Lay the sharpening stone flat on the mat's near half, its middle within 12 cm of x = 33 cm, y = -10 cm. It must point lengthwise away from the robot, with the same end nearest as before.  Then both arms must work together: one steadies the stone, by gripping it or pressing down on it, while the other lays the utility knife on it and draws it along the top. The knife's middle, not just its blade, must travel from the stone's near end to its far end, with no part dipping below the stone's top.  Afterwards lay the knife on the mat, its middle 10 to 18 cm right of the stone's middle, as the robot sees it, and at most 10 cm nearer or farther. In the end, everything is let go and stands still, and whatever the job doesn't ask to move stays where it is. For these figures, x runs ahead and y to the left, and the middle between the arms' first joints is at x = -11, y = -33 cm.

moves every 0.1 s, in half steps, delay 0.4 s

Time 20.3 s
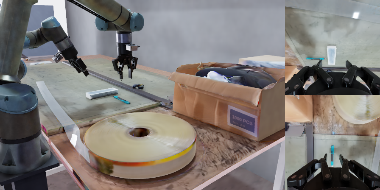C517 R480571558502600497420500441050 L424571577540587530440500580088

hold
hold
hold
hold
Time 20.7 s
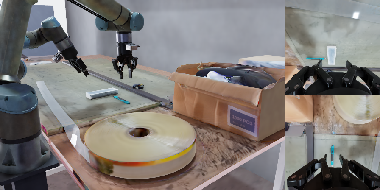C517 R480571558502600498420500441050 L424571577540587530440500580088

hold
hold
hold
hold
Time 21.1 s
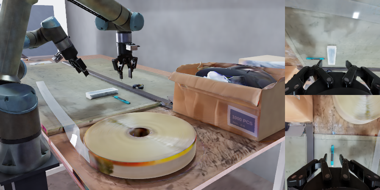C517 R480571558502600498420500441050 L424571577540587530440500580088

hold
hold
hold
hold
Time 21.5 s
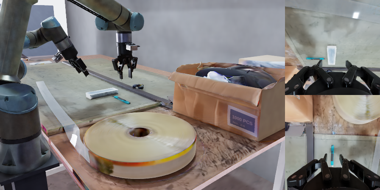C517 R480571558502600497420500441050 L424571577540587530440500580088

done
